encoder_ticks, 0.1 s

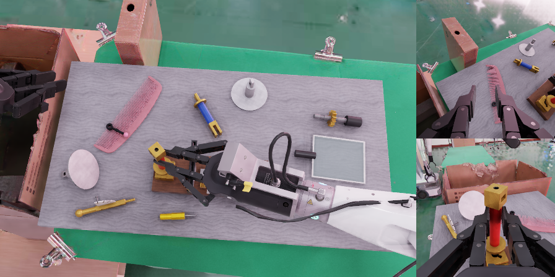R joints -108 53 101 61 -12 -49 -30, 440 100 292, 25 95 -17, 97 -25 -1, 16. L joints 49 -26 -51 -57 16 55 -19, 547 296 347, 56 -55 -62, -58 -79 18, 27. Camera 232 3 990, 34 3 -94, 8 -100 0
821,2648,3198,2741,1911,1488,1703,16,2607,1756,1470,1398,2229,2669,1833,27

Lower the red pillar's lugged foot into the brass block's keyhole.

820,2651,3198,2732,1912,1483,1702,0,2607,1756,1470,1398,2229,2669,1833,28
